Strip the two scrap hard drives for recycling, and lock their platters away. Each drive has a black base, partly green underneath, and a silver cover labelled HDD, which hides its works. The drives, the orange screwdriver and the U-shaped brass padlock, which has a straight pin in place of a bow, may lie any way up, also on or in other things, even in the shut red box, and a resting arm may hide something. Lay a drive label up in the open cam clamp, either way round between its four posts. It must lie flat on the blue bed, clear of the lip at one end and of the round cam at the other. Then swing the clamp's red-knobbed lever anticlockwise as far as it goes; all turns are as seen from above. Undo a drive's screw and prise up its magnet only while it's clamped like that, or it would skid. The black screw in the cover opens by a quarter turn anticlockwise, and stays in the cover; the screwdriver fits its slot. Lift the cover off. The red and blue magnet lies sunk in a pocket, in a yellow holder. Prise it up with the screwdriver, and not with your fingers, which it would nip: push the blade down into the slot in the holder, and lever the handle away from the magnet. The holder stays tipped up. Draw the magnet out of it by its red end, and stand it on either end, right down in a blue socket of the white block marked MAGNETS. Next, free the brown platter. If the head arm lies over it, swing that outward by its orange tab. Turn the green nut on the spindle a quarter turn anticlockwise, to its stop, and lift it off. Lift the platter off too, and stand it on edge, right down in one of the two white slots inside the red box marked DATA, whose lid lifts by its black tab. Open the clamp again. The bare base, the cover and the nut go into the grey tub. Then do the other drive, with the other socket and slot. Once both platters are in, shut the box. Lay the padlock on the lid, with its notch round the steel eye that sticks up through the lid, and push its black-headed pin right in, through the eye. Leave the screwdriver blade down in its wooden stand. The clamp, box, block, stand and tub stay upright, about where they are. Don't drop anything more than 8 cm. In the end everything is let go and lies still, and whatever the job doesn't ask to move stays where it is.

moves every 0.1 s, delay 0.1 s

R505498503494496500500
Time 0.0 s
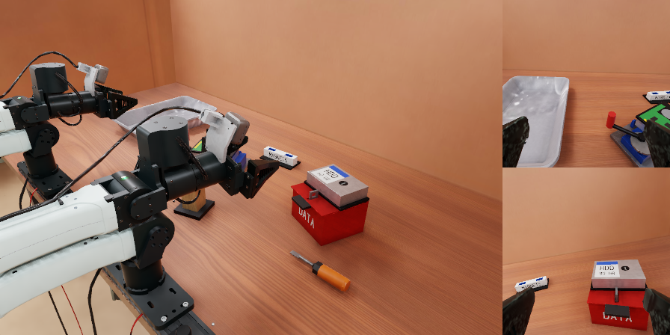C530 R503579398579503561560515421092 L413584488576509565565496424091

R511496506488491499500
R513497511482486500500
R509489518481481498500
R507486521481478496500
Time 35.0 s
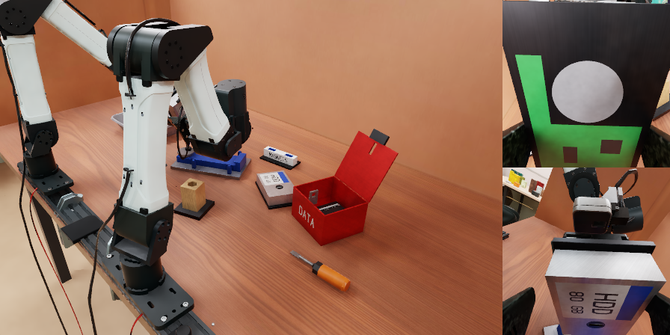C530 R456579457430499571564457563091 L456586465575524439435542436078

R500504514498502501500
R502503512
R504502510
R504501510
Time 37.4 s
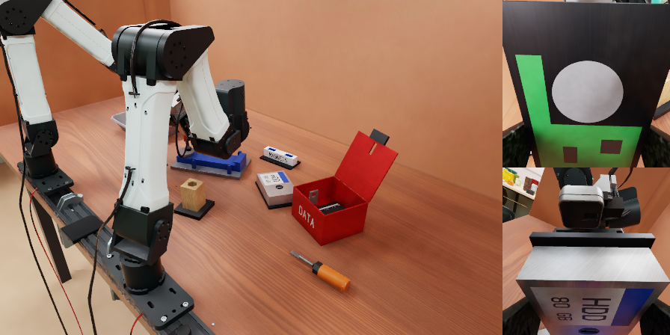C530 R456580461431500573567460563074 L457585465575523438435542437084

L500499499500501499512
R500498499 L498509500
R499497499 L499511502501498504500
R499497499 L499511502501497504500
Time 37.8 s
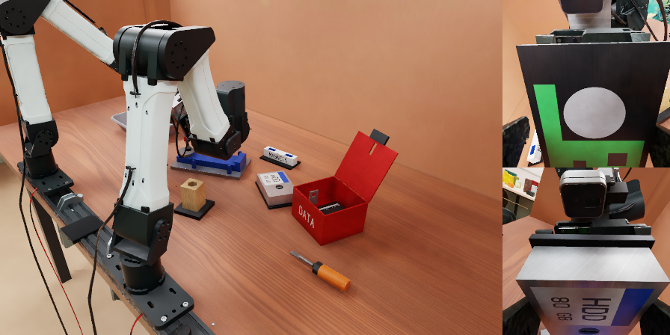C530 R456581461431500573567461563074 L457583464574521436435543438090

R499497499 L493503512502497502500
R499497499 L486495522503498500500
R500497499 L485492524505498498500
R500497499 L491491519508500492500
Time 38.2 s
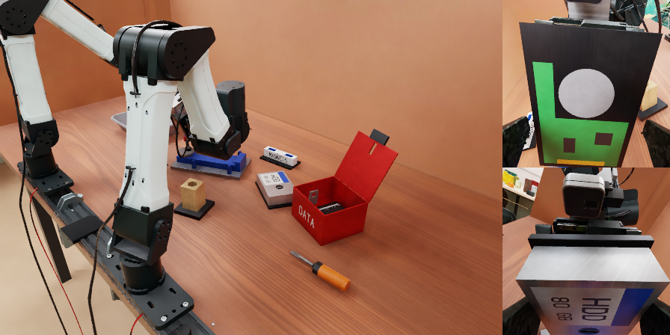C530 R456581461431500573567461563074 L452583469575525439434538435090

R499498499 L492498510506502494500
R500497499 L492501507503502496500
R500498499 L494501509502501496500
R500498499 L494503509501501497500
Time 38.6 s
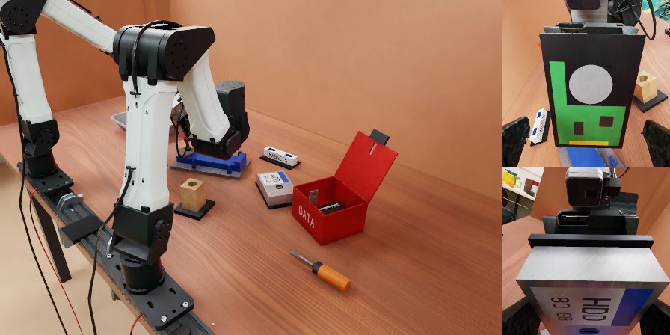C530 R456581461431500573567461563074 L449582470575525438434541437090

R500498499 L494503508
R500498499 L496503508
L499502506
L501502505
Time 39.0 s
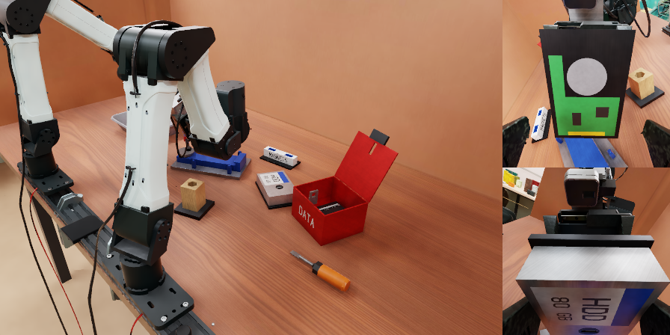C530 R456581461431500573567460563074 L447583471575525438434543438090

L501502504
L501502504
L501502504497499501500
L501502503497499501500
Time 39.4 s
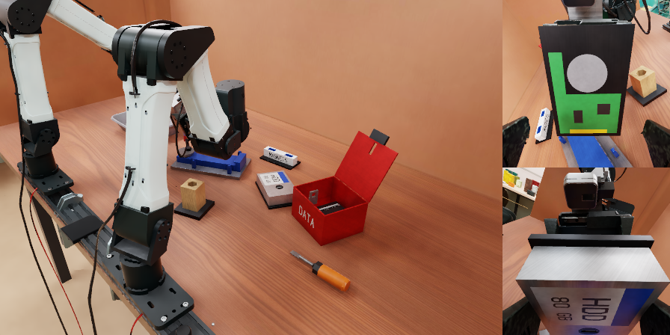C530 R456580461431500573566460563074 L447583472575524438435544438090

hold
hold
hold
hold
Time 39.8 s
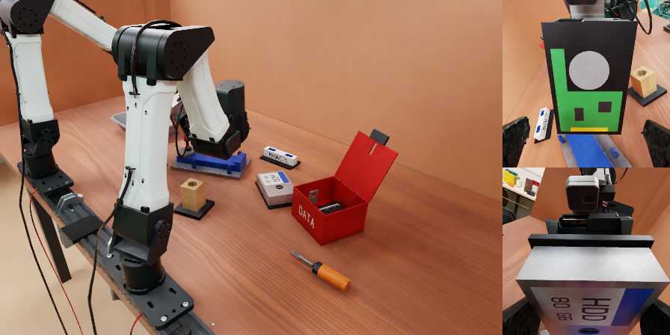C530 R456580460431500573567460563074 L447583472575523438435543438090

hold
R501499502496501492490 L493499506503495505500
R502497504493501485490 L487497511506490510500
R506491509499500475490 L482501516508486515500
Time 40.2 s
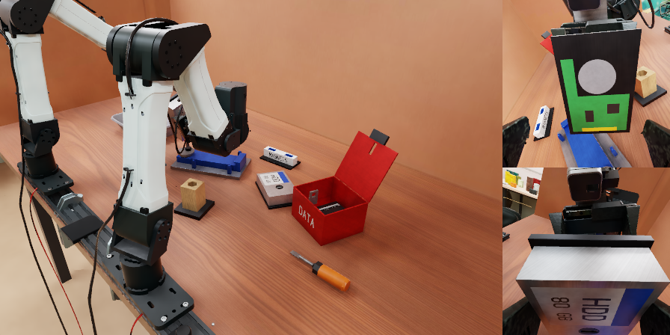C530 R455586458431515571567477570074 L446582475577528443437542434090

R510484518507498468490 L480506515508484519500
R511496521504497468490 L478516515506483522500
R509510521499496471490 L477522515505482525500
R508513521496496472490 L476522516505482525500
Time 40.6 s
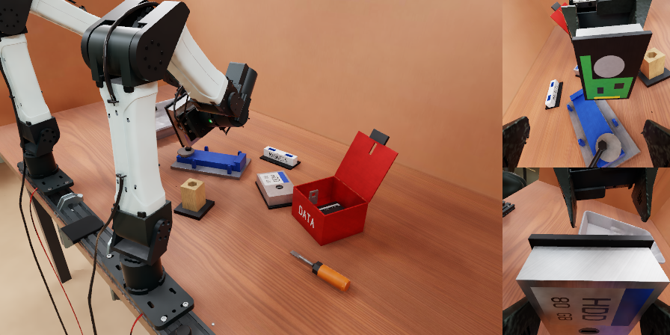C530 R458587461438540567559468574074 L441582481579545459442536427090

R509514521493496474490 L476522517505482525500
R509515520491496475490 L475522518506481524500
R510515520490497476490 L475520519506481524500
R509515520489497477490 L474519519506481524500
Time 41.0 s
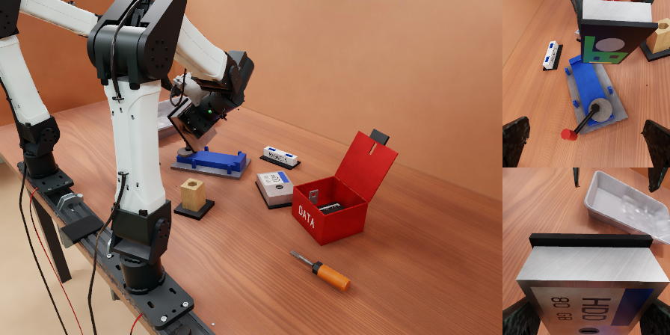C530 R460592463448561559550466580074 L435586486574561472447528420090

R509515519487498478490 L474518520507481524500
R509516519486499479490 L475515522508481523500
R510516518486499479490 L476512523509482522500
R510516518485500479490 L476514524508482523500
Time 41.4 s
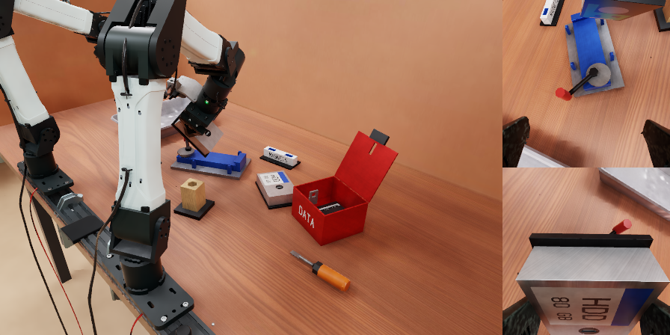C530 R462596466463581546541470586074 L429591491562577486457519412090

R510517517484501479490 L477517525507482524500
R511518517484501479490 L476517525508482524500
R512518516484501479490 L475517525508482525500
R513519515484501478490 L475514524508482525500
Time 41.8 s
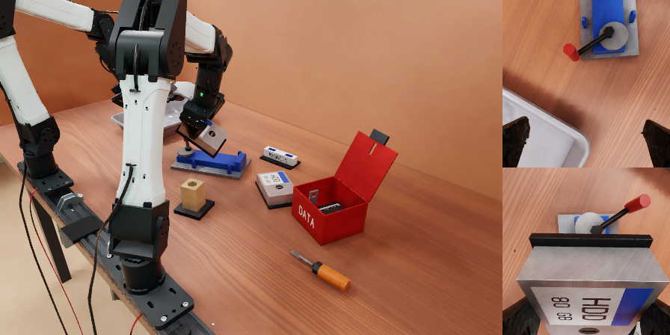C530 R464600469481594530535478591074 L422596498545589499469515406090

R513519515484502477490 L475511524509483524500
R513519514484502477490 L475510524510483524500
R514519513483503477490 L474509524510483524500
R515519513483504476490 L481506518509487518500
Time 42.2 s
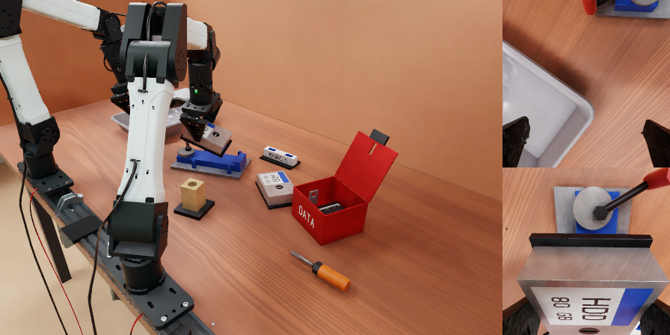C530 R465604472500599512530489595074 L416599504523597509482514403090

R515519513484504475490 L487502513507492512500
R513520510489503480490 L492499507506497507500
R512520507493503485490 L495499505505499505500
R511518503494503489490 L497499503504500504500
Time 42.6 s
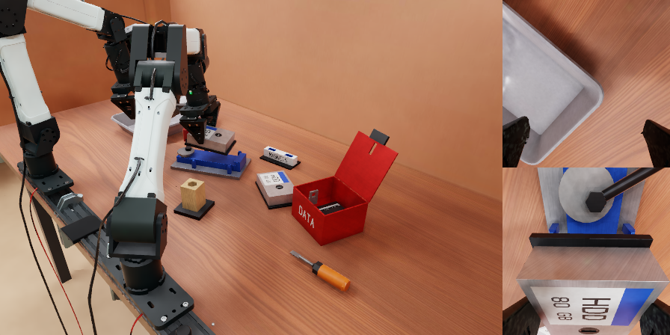C530 R467609475517599500529495596074 L413600506515598514488516402090

R509516501495502491490 L498499502503500503500
R507516501495502492490 L498499501503500502500
R505517500495501493490
R504518501495501493490
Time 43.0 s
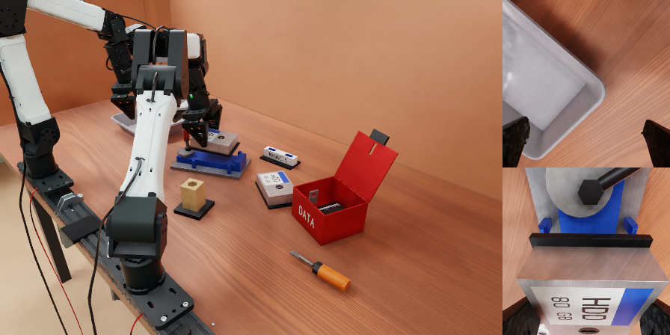C530 R469611476521598498530496595074 L412600507512598516487518402090

R504517500495501494490
R504514500496501494490
R504510500497501495490
R503508500497501495490
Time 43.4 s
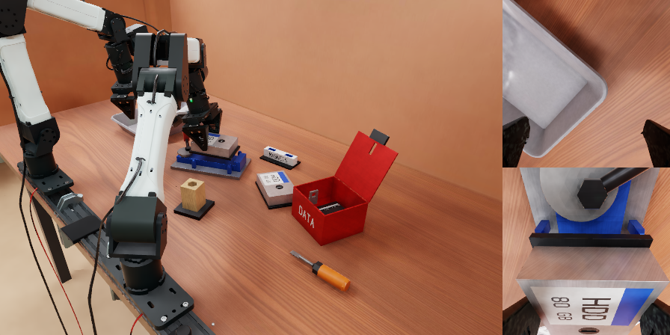C530 R469613476522597496530497595074 L412600507512598517487519403090

R503509499496501495490
R503508500497501495490
R503508499497501496490 L500502499
R502505498498501497490 L500502498
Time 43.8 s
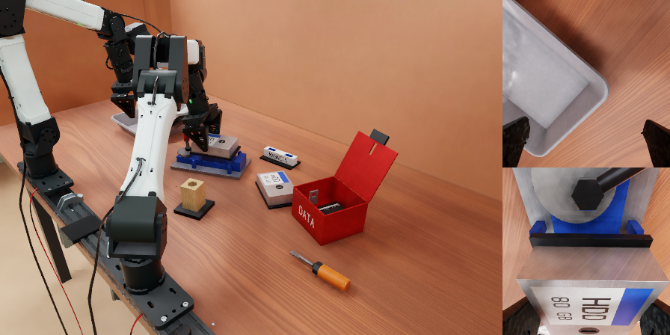C530 R469615476526596494531498595074 L412599507513598518487519403090

R502501500 L499502498
L499502498
L500502499
hold
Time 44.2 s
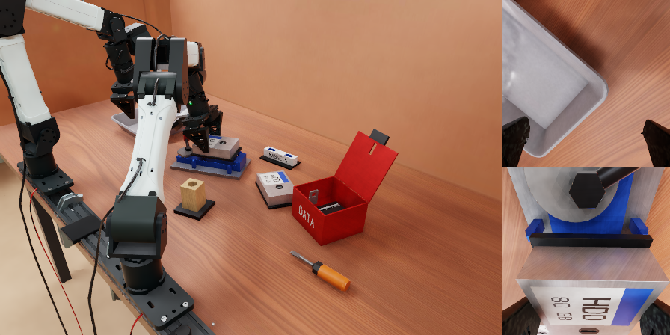C530 R470615476527596494531497595074 L412600507512598517487519403090

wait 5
R498499500
R497499501
R497499501
R498499502
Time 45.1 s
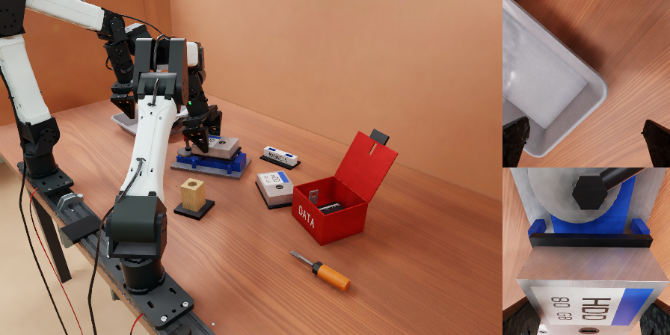C530 R469615476527596493531498595074 L412600507512598517487519403090

hold
hold
hold
hold
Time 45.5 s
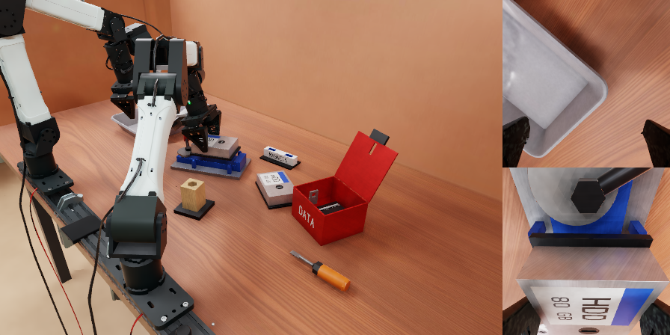C530 R469615476527596494531498595074 L412600507513598517487519403090

R500503500
R500506499498500500490
R500508498
R500511497497500500490
R500510497
R500510497497500500490
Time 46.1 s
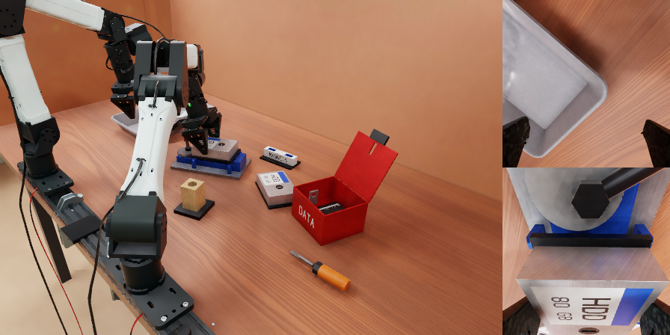C530 R469617476527596491531500595074 L412600507513598517487519403090

R500510496497500500490
R500509497
R500504498
R500503498
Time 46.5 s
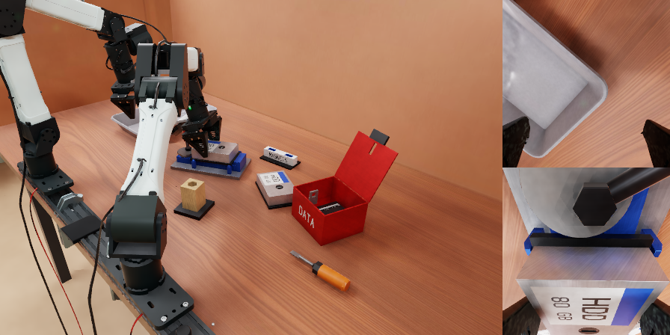C530 R469619475527596490531501595074 L412600507513598517487519403090

R500503498
R500503498
R500503498
R500503498
R500503498
R500503498
R500503498
R500503498
R500503498
R500503498
R500502498
R499502498
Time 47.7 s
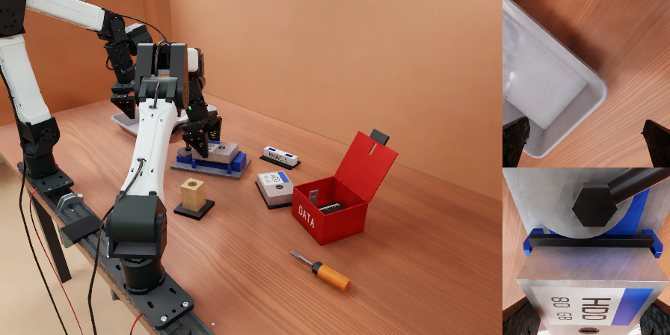C530 R469619475527596490531501595074 L412600507512598517487519403090

R500501498
R500501498
R500501498
R499501498
R500501498
R500501498
R499501498
R499501498499500500519
R500501498499500500519
R500501499499500501516
R499498503
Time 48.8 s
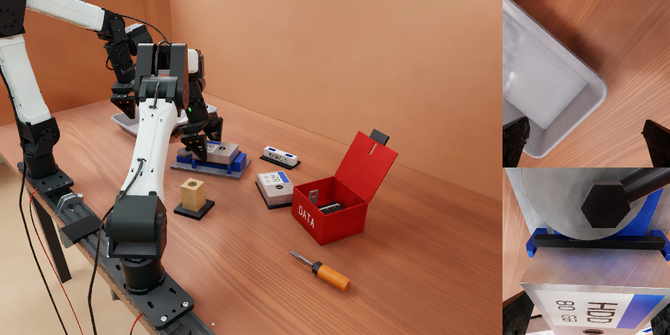C530 R469620474528595488531503595091 L412600507512598517487519403090

R499498504
R499498505
R499498505
R499499504
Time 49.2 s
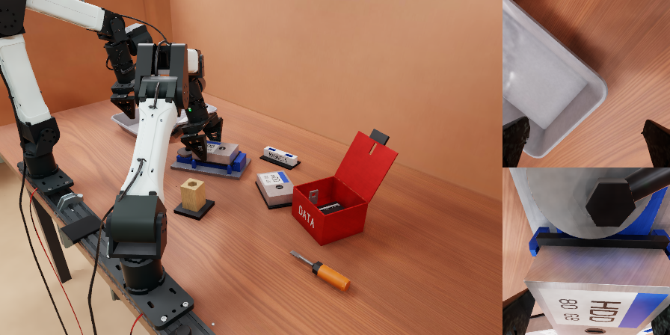C530 R469619474528595489531502595091 L412600507512598517487519403090

R499486505504500500500
R500474507507500500500
R500465503504500500500
R500456500502500500500
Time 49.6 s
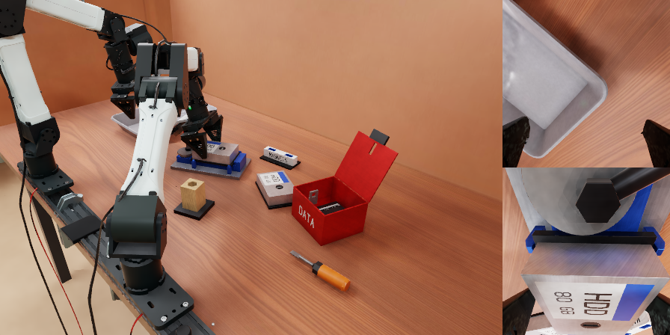C530 R469616474528595488531503595091 L412600507512598517487519403090

R505450502507503500500
R509457501511505500500
R513459495512508500500
R512456494512508500500
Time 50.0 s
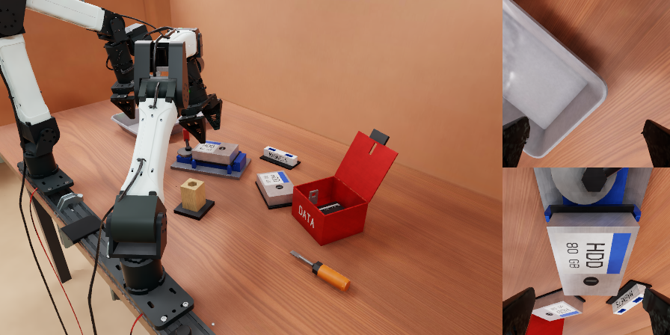C530 R470605474528596492532498595091 L412600507512598517487519403090

R522459490512514501500
R529470484510520503500
R535481479508525504460 L510502497499508502460
R537484478508527505460 L521504494498516504460
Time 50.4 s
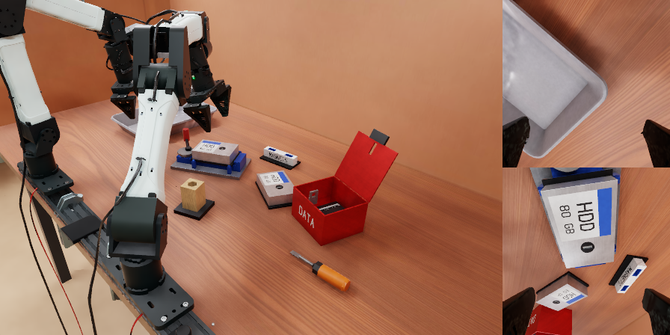C530 R478597471526596497547490587071 L413600506512598516486518403071

R534484478508527505476 L529503494498522505464
R532483479509527505495 L534498497499524503483
R531484479509527505500 L535495498500525502491
R531484479509528505500 L535496497500526503500
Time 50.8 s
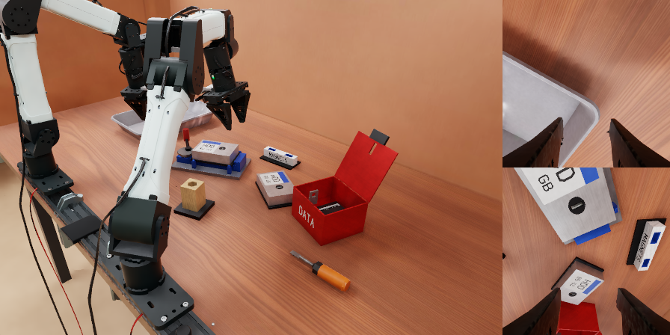C530 R490595465522597495570488571048 L423604503509599510464512407035

R530485478508528505500 L535496497499526503500
R529485477508528505500 L535497497499526503500
R527486476508528505500 L535497497499526502500
R526486475507528505500 L535497496499526502500
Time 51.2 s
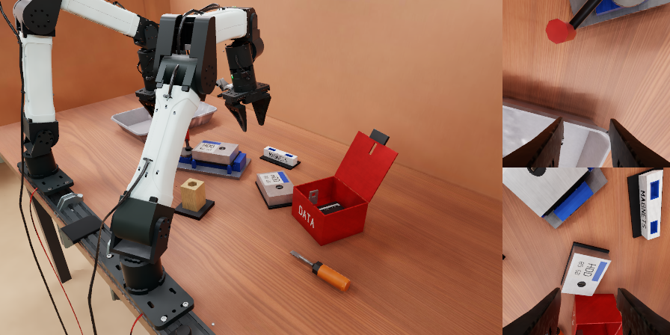C530 R501594458517598494587488548048 L433606501505600504441506419035

R525487474507528505500 L535497497499526503500
R523488473507528505500 L535498497499527503500
R521488471507528505500 L531505498500524502500
R520487472507528505500 L526512499500521501500
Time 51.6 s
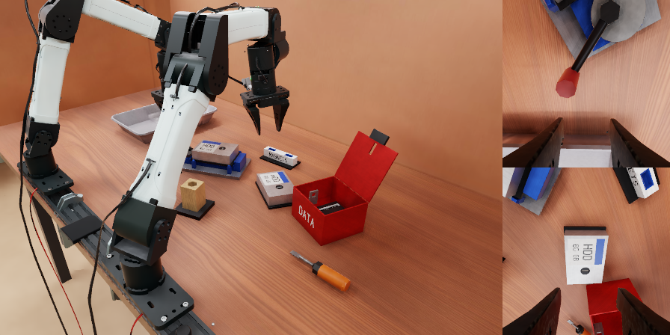C530 R510594450511599493597491521048 L444608498501600501423501436035

R520488472507528505500 L516508501500514501500
R519489472507527505500 L510501503501509500500
R511490480505520503500 L507496504501505498500
R509489482505518503500 L506496504501504498500
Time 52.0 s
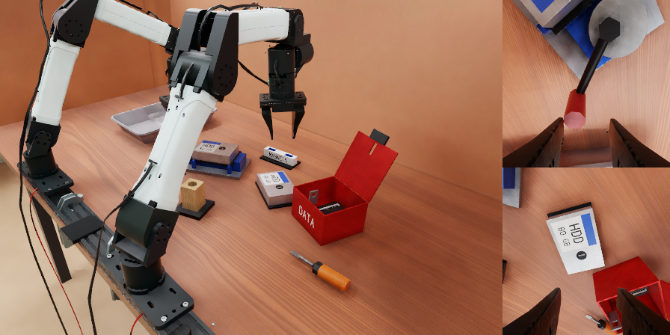C530 R518593442504600494600495492048 L446611497499600499417498444035

R508489483505517502500 L506496504501503498500
R508489481505517503500 L506496504501503498500
R506489484504513502500 L506496504
R504489487504511501500 L504496503
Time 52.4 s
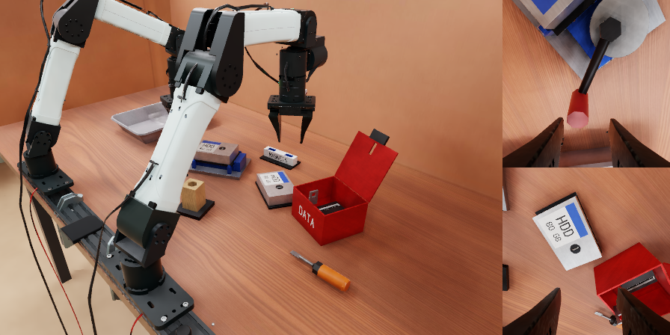C530 R521593438502600495598497479048 L447610498500600500416500446035

R502489488504510501500 L502498502
R502489487504510501500
R503489487504510501500
R503489488504509501500
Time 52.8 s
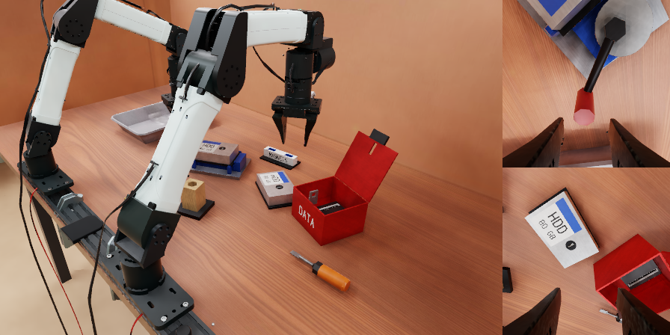C530 R523593435500600496596499471048 L447610498500600500415500447035

R502489489504509501500
R502489489503509501500
R500489491503507500500
R499489493503504500500
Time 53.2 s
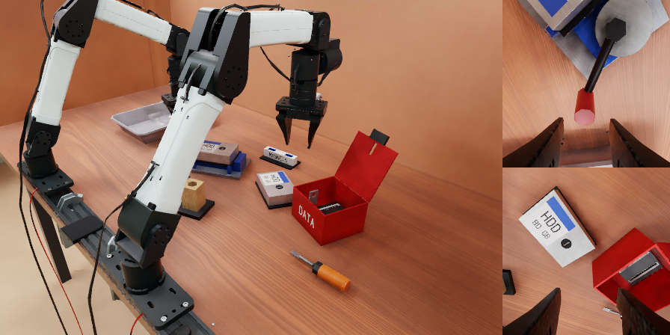C530 R525594434499600497593500464048 L447610498500600500415500447035

R497489495503503500500
R497489495503502500500
R498489495503502499500
R498489495503502499500
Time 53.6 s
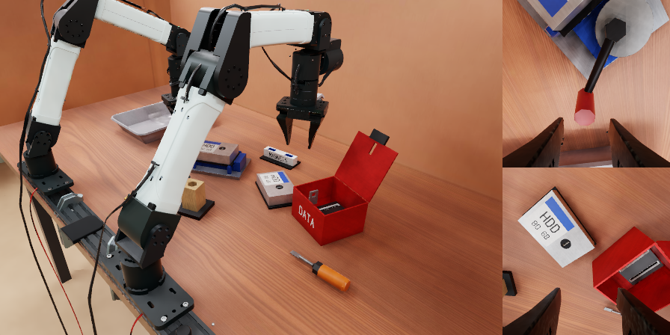C530 R524593433498600497593501464048 L447610498500600500415500447035

R498490495503502499500
R499494497
hold
R500503501
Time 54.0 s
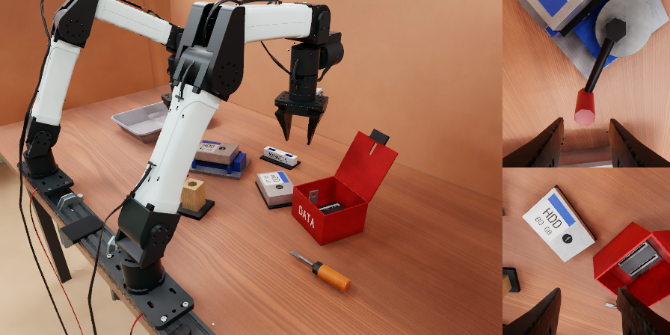C530 R524590432499600500592501462047 L447610498500600500415500447035

R500503501
hold
hold
R506500491500508502500
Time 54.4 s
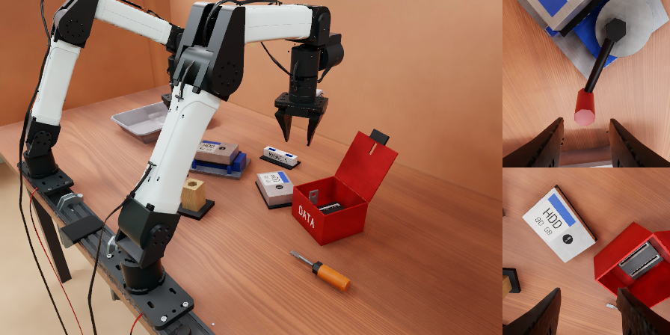C530 R524591432499600500592501462047 L447610498500600500415500447035

R511500481500516504500
R515500473501522505500
R515501471501525506500
R511500472501525506500
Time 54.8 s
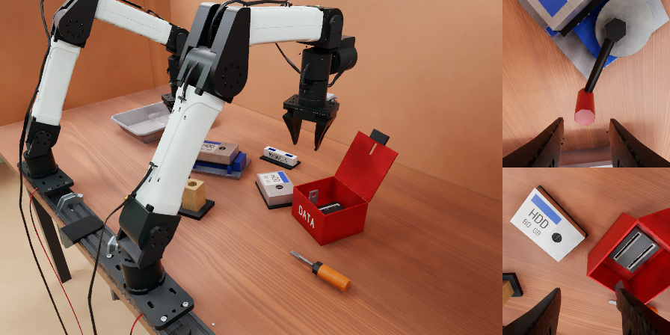C530 R529591425495600501583504445047 L447610498500600500415500447035

R509498473501525506500
R507497472501525507500
R506497472501526507500
R505498472501526507500
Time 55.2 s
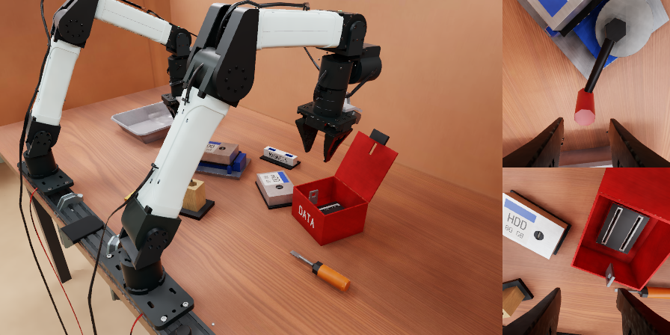C530 R533592415490599504565510424047 L447610498500600500415500447035

R504498472500526507500
R503498472500526508500
R503498473500526508500
R502499473500526508500
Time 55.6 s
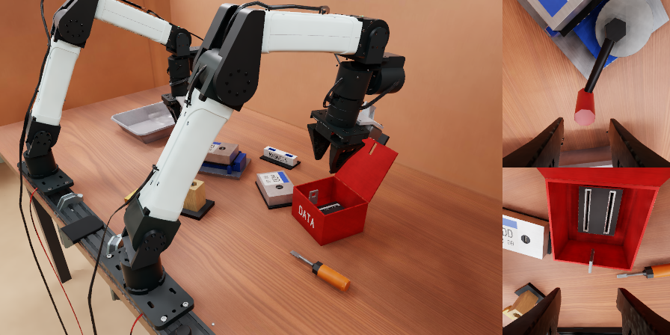C530 R536592405484598507540513409047 L447610498500600500415500447035

R502500473500525508500
R500501474500525508500
R500501474500525508500
R499502475500525508500
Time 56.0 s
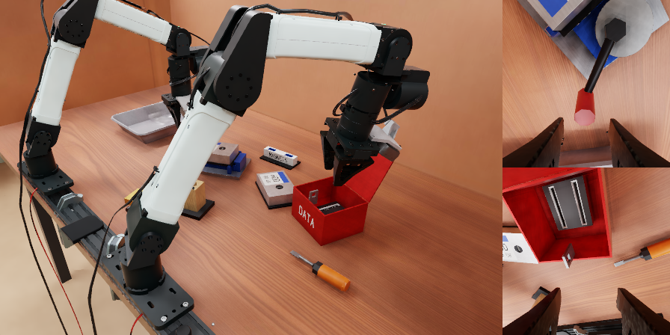C530 R537593395479597512513515402047 L447610498500600500415500447035

R499501475500526508500
R498502476500526508500
R497502476500525508500
R496503476500525508500
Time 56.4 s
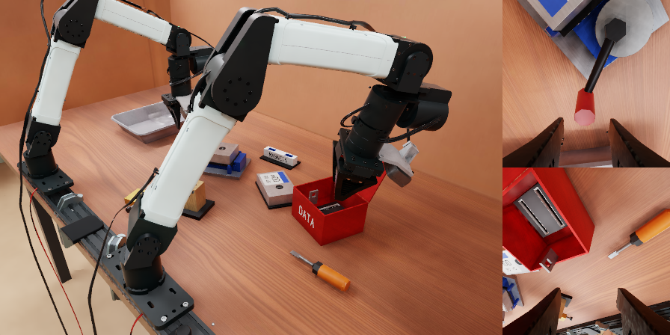C530 R537595385474595519481515403047 L447610498500600500415500447035

R496504476500525508500
R497505476500525508500
R497506476500525508500
R498514477500525510500
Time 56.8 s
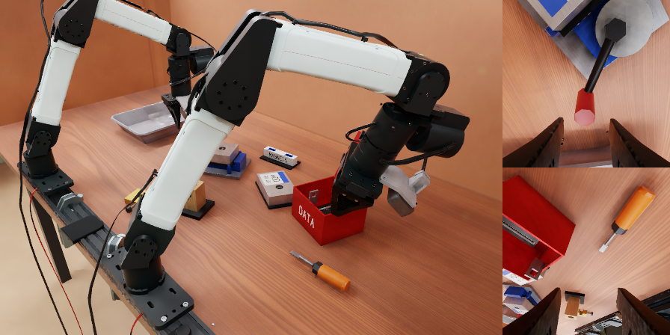C530 R536597377472592525457511410047 L447610498500600500415500447035

R498522478500525512500
R498532482500521510500
R498540487500516509500
R496541491500512510500
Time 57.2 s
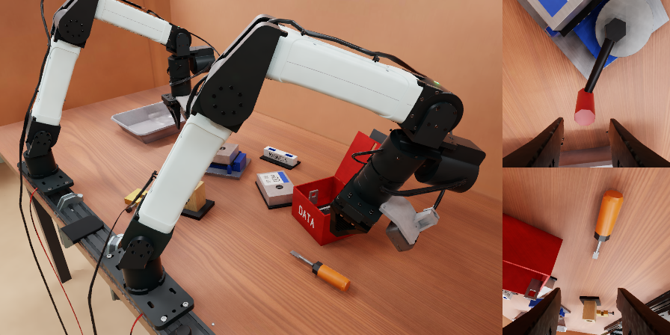C530 R536604370473591532437509423047 L447610498500600500415500447035

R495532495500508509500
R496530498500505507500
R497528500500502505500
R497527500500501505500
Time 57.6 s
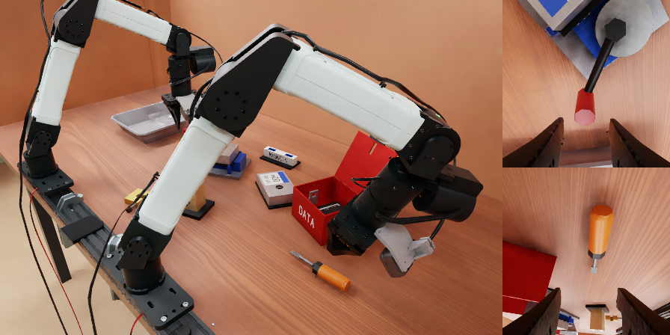C530 R536611369473590533432507427047 L447610498500600500415500447035

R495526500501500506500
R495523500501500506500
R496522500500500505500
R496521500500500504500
